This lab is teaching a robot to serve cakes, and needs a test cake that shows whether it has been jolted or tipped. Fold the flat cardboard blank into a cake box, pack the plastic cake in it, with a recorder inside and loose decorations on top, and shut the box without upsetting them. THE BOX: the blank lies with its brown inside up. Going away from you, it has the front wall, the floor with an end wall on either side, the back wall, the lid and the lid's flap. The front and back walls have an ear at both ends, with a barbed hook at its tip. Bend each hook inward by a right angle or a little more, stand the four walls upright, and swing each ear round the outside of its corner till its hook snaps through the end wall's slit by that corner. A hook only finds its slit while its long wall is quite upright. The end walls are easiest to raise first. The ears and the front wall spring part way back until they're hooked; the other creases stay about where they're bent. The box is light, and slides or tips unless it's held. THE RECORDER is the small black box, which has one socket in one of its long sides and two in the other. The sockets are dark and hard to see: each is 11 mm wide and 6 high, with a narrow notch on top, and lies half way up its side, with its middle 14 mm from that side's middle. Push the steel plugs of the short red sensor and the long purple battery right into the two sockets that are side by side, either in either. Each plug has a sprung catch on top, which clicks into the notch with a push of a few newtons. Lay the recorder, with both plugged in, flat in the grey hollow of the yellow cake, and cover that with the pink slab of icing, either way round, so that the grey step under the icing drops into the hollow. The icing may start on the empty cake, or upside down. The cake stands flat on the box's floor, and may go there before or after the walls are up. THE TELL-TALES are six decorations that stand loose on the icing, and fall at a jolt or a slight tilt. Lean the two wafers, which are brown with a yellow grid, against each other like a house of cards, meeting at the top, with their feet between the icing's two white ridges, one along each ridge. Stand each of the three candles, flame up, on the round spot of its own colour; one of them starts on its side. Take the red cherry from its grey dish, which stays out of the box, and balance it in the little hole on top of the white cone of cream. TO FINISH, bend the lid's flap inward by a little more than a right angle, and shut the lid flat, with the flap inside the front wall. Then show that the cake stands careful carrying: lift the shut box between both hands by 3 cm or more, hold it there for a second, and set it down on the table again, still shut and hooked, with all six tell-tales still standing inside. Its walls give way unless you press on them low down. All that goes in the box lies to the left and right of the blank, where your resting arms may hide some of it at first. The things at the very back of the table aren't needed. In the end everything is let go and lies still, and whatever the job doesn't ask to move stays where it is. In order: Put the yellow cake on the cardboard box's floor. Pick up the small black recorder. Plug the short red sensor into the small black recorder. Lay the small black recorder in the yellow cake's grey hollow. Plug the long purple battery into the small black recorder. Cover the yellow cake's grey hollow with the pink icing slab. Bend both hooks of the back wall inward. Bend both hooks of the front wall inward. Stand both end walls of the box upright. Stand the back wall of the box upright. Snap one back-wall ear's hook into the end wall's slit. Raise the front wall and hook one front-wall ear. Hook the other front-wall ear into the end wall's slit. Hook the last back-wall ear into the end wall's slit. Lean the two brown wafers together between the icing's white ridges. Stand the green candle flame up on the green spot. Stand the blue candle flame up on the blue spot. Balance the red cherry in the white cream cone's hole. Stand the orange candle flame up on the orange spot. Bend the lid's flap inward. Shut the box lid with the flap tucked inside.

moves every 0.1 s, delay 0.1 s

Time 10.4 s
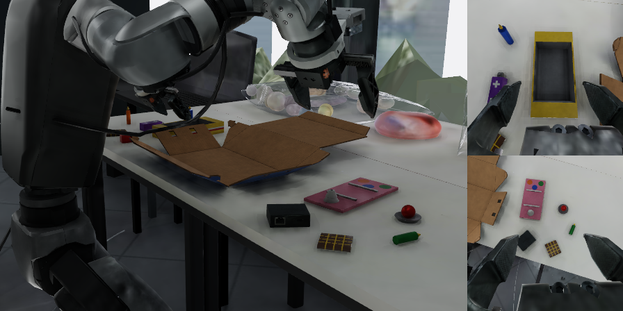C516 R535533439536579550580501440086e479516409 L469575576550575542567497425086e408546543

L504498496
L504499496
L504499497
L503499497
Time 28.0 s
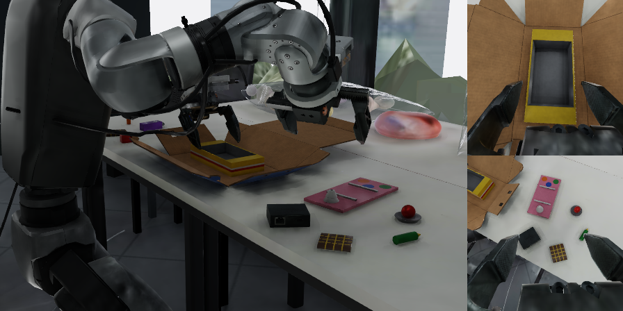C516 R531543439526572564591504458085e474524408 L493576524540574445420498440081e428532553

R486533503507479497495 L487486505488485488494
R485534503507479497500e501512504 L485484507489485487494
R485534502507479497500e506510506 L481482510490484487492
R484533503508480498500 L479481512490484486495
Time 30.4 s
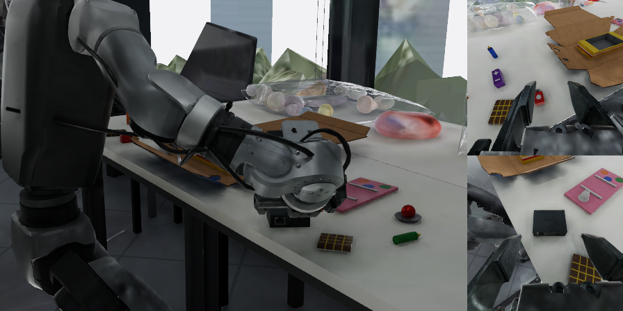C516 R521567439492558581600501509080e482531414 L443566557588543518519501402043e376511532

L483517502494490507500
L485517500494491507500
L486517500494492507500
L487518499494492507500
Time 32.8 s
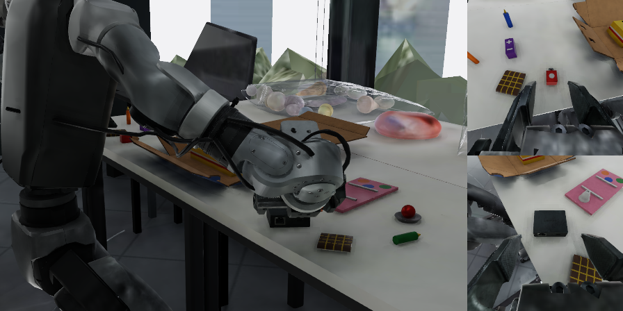C516 R521568440492557582600501509080e483529414 L437575561577555532539498408043e375512531

L492508495497499503500
L492508495497499503500
L492508495497499503500
L491508495497499504500
L491507496497499504500
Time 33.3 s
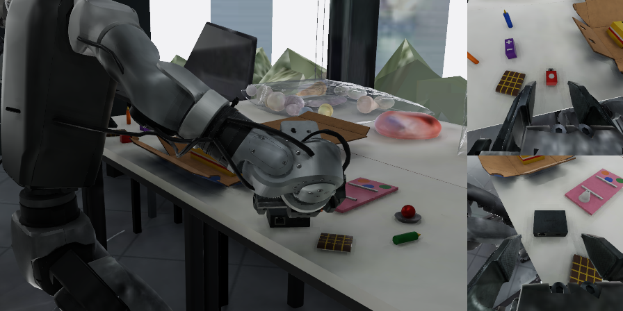C516 R521568440492557582600501509080e483529414 L437575561577555532540498408043e375512531

L491507496497499503500
L492507496498499503500
L492507496498498503500
L492508495497498503500
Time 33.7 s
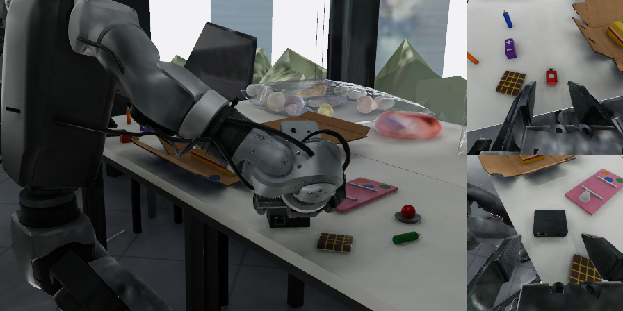C516 R521568440492557582600501509080e483529414 L437575561577555532539498408043e375512531

L492507495497499503500
L492507494497499503500
L492507495497499504500
L492507495497499503500
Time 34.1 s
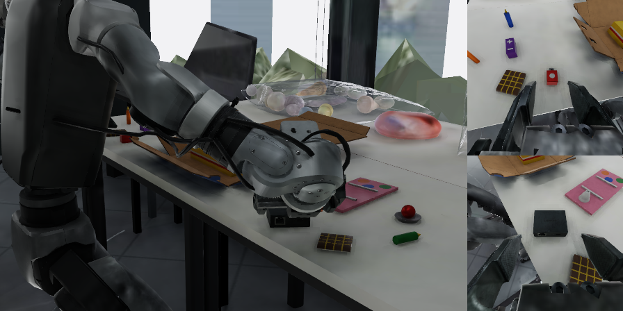C516 R521568440492557582600501509080e483529414 L437575561577555532540498408043e375512531

L492507495497499503500
L492507496497499503500
L492507496497499504500
L492507496497499504500
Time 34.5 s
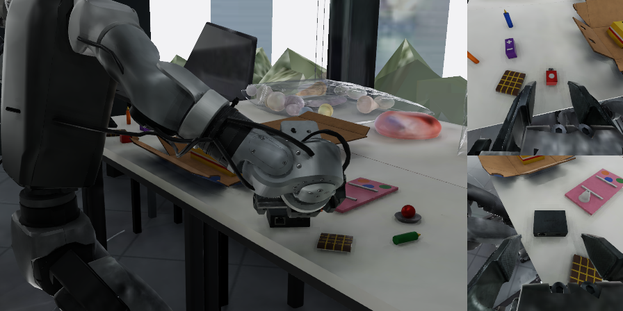C516 R521568440492557582600501509080e483529414 L437575561577555532540498408043e375512531

L492507496498499503500
L492508495497499503500
L492508495497499503500
L491508495497499504500
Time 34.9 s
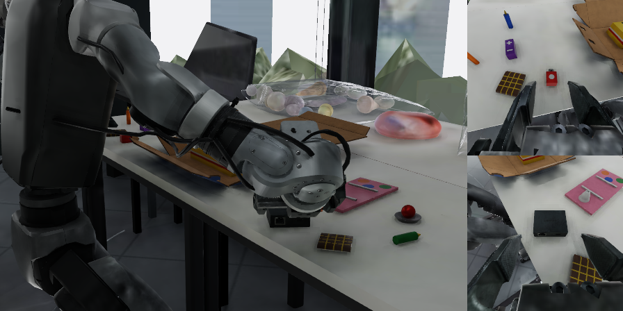C516 R521568440492557582600501509080e483529414 L437575561577555532540498408043e375512531

L491508495497499504500
L491508495497499504500
L492507495497499503500
L492507495497499503500
L492507496497499503500
L492507496497499503500
L492507496497499503500
L492507496498499504500
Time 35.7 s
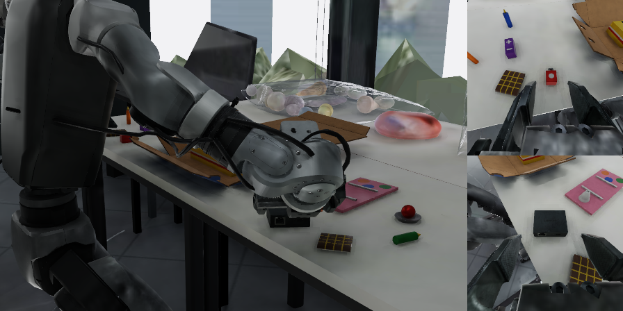C516 R521568440492557582600501509080e483529414 L437575561577555532539498408043e375512531

L492507496498499503500
L492507496498499503500
L492507495497499503500
L491508495497499504500
L491508495497499504500
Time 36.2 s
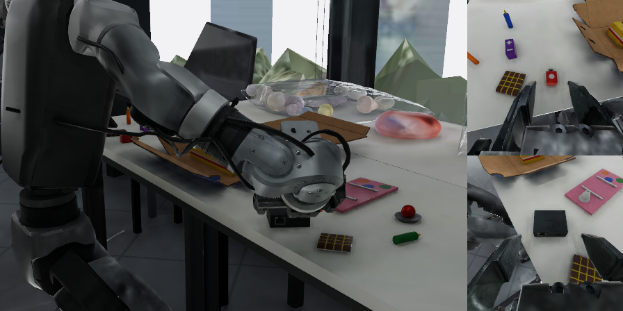C516 R521568440492557582600501509080e483529414 L437575561577555532540498408043e375512531

L491508495497499504500
L492507495497499503500
L492507495497499503500
L492507495497499503500
L492507496497499504500
L492507496497499504500
L494506496498499503500
L495505497
L495505497
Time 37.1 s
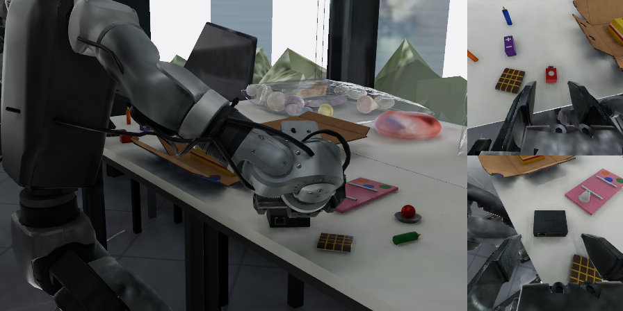C516 R521568440492557582600501509080e483529414 L436575561576556532540498408043e375512531

L495505497498499502500
L495505497498499502500
L495505497498499502500
L494505497498499502500
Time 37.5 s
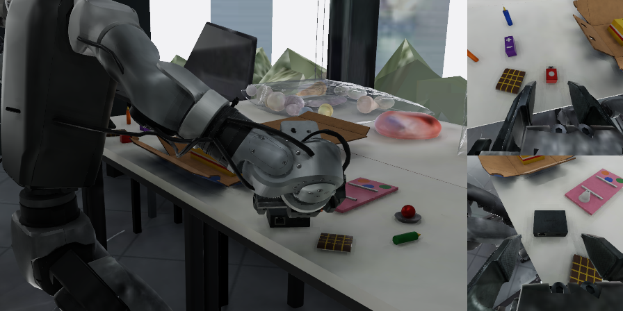C516 R521568440492557582600501509080e483529414 L437575561576556532540498408043e375512531

L494505497498499502500
L495505497
L496504498
L496504498
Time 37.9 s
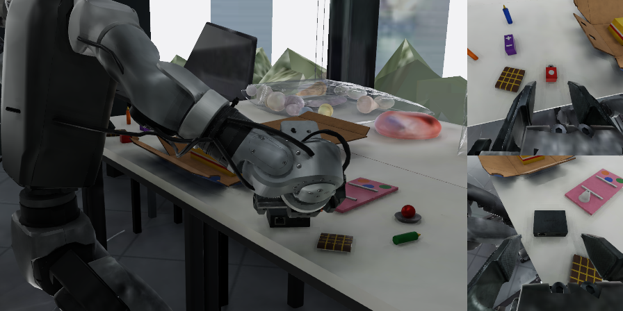C516 R521568440492557582600501509080e483529414 L436576561576557532540497408043e375512531

L496503498
L496503498
L496503498
L497503498
L497503498
L497503499
L498503499
R500505507 L504508501
R499509513501501501500 L510512503
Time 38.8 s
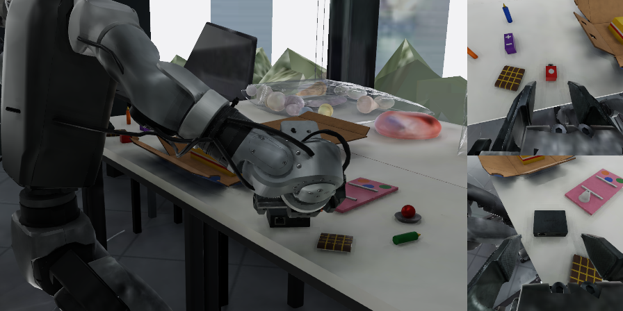C516 R521568440493557582600500509080e483529414 L436576560576557532540497409043e375512531

R498512516 L511515504
R498510513 L505515502498499503500
R498508511 L503513501498499503500
R499506510 L502511501498499503500
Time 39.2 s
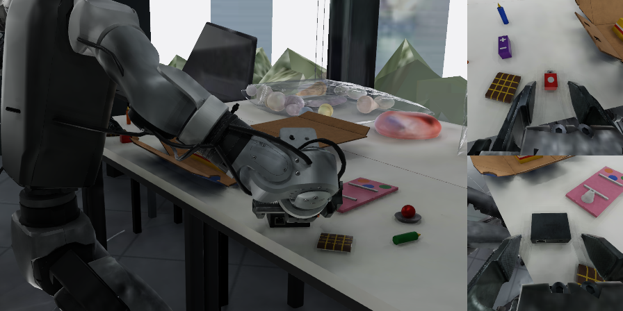C516 R521571444493557582600501507080e483530414 L441579562577556531540497408043e377517533

R499506509 L503509502
R499506508 L502509502
R499506508 L502509502
R499505509 L503509502
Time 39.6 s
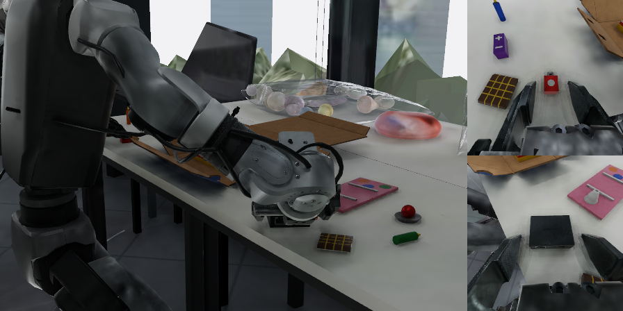C516 R521573446493557582600501507080e483531415 L443581563576557531540497408043e378519534

R499504507 L501507501
R499502504 L499505500
R500501502 L497503500
R500500502 L498503500
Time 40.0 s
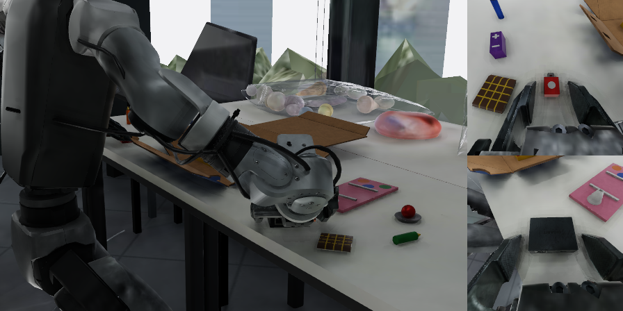C516 R520574448493557582600501507080e483531415 L444583563576558531540497408043e378521535

L498502500
L498502500
L498502500
L499502500
hold
L499502499
L498502499
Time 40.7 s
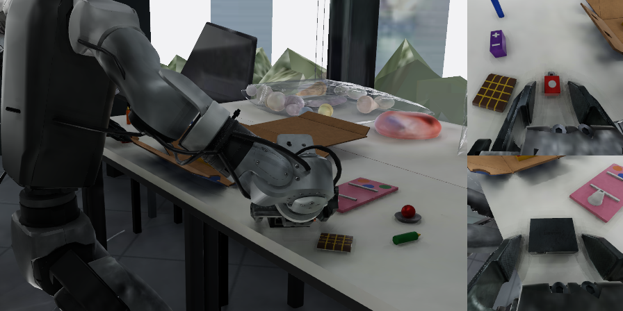C516 R520574448493557582600502508080e483532415 L444583563575558531540497409043e378521535

L498501499
L499501500
R500500500500500500465 L499501500500500500466
R500500500500500500465 L500501500500500500466
R500500500500500500479 L499501500500500500480
R500500500500500500490 L499501499500500501490
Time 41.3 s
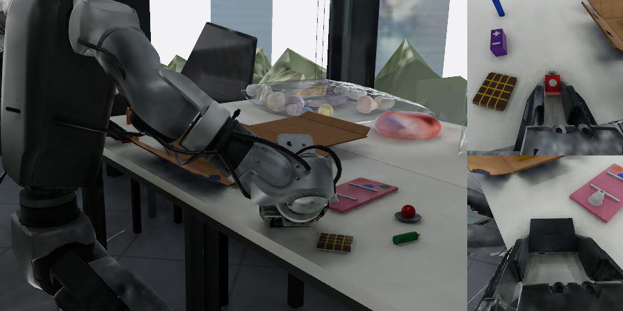C516 R520574448493557582600501508056e483532415 L444583563575558531541497409020e378521535

R500500500500500500490 L499501500500500501490
R500500500500500500490 L500500499500500500490
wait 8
R500492502 L501491499500502500490
R499483502 L502482498
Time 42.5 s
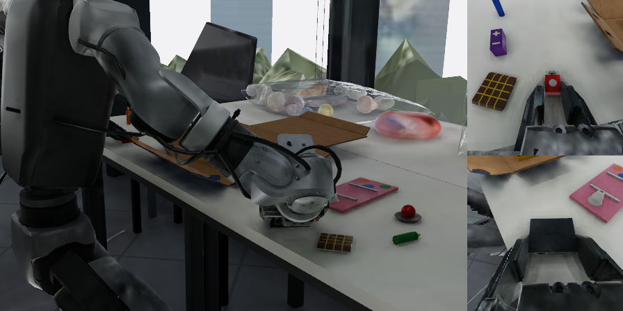C516 R520574448493557582600502508056e483531415 L444583563575558531541497409020e378520535

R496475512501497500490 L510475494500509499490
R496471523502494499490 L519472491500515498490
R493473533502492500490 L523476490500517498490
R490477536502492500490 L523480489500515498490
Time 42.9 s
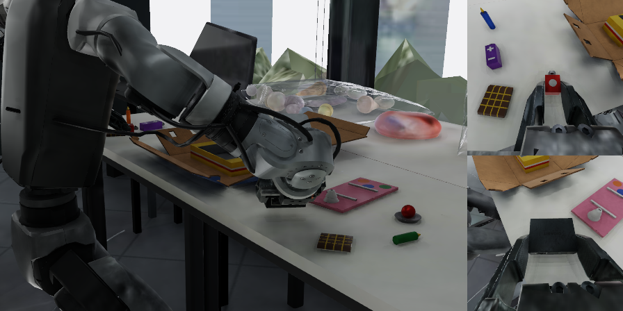C516 R519567453488558581599502513056e483524412 L446576560577560521528498404020e380513538

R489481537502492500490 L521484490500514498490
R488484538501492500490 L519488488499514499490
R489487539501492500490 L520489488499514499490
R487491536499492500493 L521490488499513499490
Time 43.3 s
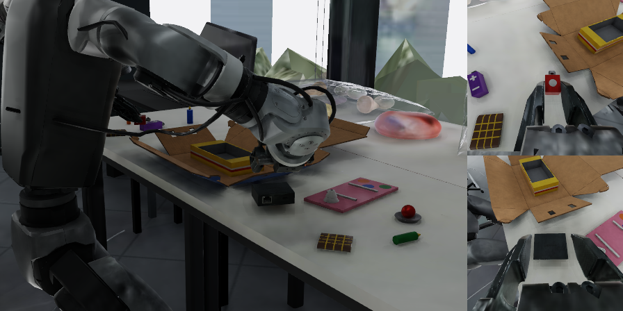C516 R515560466480556580597501523049e485519413 L454571555581558506509497400020e384510542

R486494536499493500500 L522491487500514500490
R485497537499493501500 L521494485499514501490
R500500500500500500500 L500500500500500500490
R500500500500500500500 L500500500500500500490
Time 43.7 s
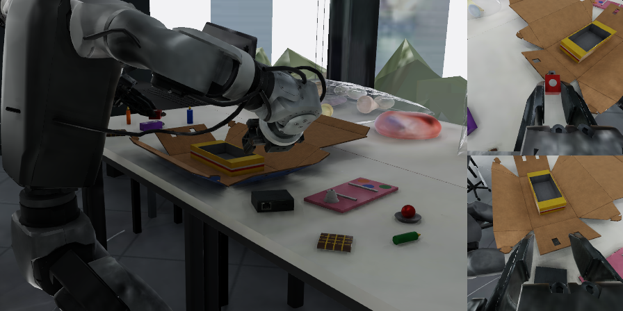C516 R511558478474557578595501531045e488520415 L461568551581558492492498400020e389508546

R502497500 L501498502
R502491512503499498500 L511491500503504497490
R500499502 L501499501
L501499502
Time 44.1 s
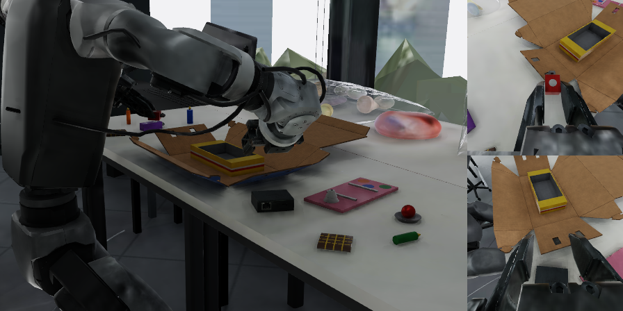C516 R512558477474557578595501530045e488520415 L461568551581558492492498400020e389508546

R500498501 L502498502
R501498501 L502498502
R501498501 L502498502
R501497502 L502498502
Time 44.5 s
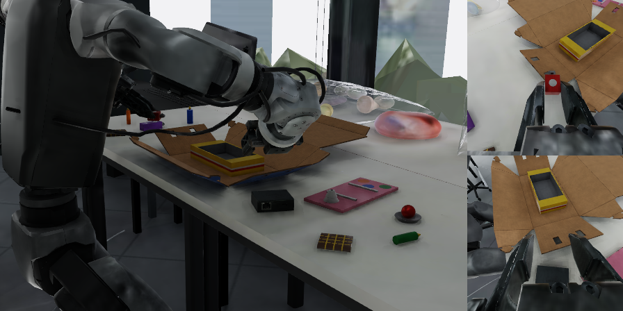C516 R511558477474557578595502530045e488520415 L461568550581558492492498400020e389508546

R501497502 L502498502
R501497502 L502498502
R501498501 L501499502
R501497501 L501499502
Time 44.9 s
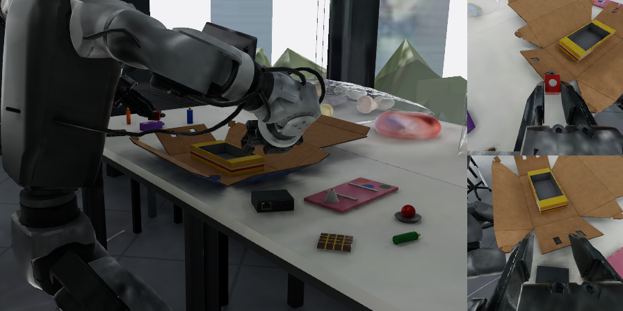C516 R511558477474557578595502530045e488520415 L461568550581558492492498400020e389508546

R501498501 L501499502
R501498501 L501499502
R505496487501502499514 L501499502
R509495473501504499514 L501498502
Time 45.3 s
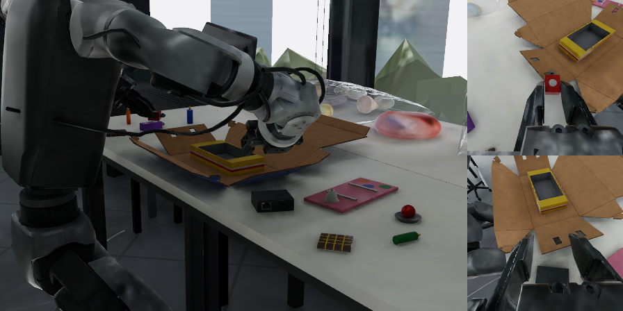C516 R511558477474557578595502530048e488519415 L461568550581558492492498400020e389508546

R511493475502504498508 L501498502
R513498476503503497519 L501498502
R512505475502503497518 L502498502
R513510472501504498510 L501499502
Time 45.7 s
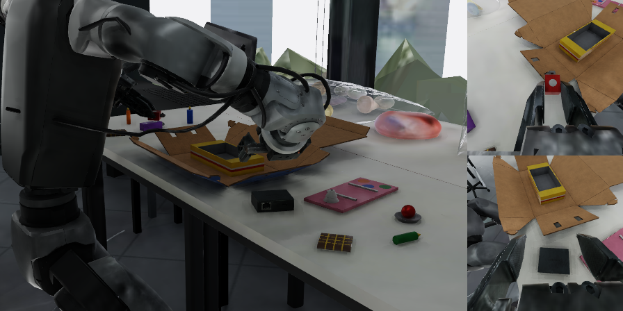C516 R513559468477557579596502527071e486517413 L461568550581558492492498400020e389508546

R509508479501503498500 L501499502
R507509483 L501499502
R505510486500502499500 L501499502
R505511488 L501499502
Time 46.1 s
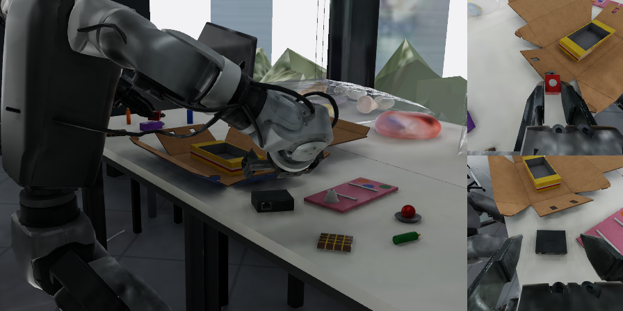C516 R516562461480556581597500523076e485521413 L461568550581558492492498400020e389508546

R504509490 L501499502
R503508491499501499500 L501498502
R502507492 L501498502
R502507493 L501499502
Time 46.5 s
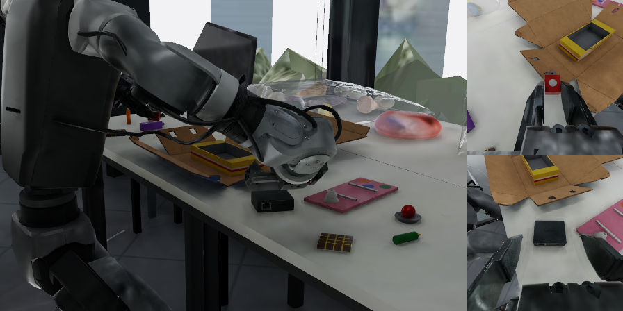C516 R517565458482556581598500522076e484524413 L461568550581558492492498400020e389508546

R502507493500501500500 L501499502
R502506493 L501499502
R501504495
R501502497
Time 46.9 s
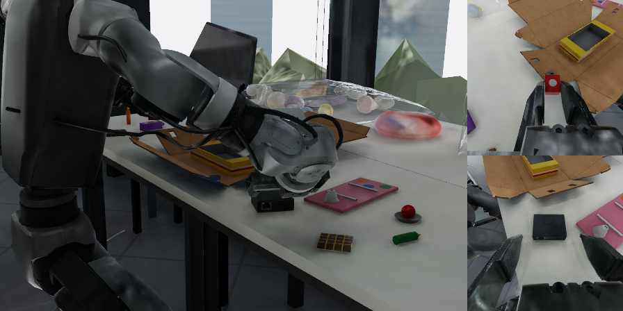C516 R518567456483556581598500521076e484526414 L461568551581558492492498400020e389508546

hold
hold
hold
hold
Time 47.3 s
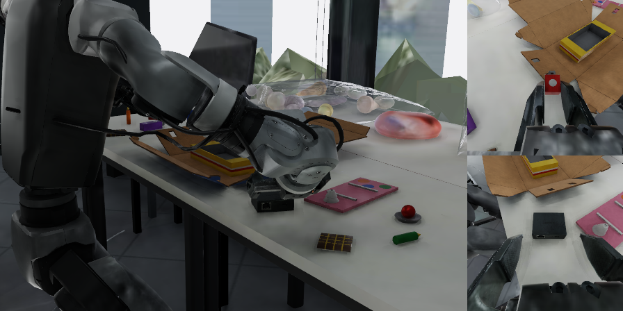C516 R518567455483556581598500521076e484526414 L461568551581558492492499400020e389508546

hold
hold
R498506506500501501500
R497511512
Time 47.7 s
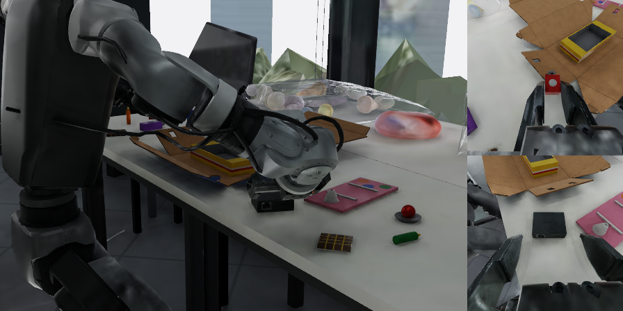C516 R518568455483556581598500521076e484527414 L462568551581558492492499400020e389508546

R496513513499502501500
R496511511
R496508509
R497507508
